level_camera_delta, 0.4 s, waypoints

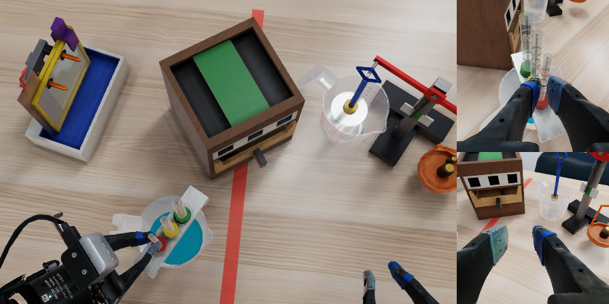R 171 637 51, -27 20 94, 96 -1 28, 22. L -90 675 90, 76 38 52, 57 0 -82, 6. Camera 818, 0 96 29, 100 0 0

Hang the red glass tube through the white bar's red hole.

R501500500500500500499 L500500500500500500515
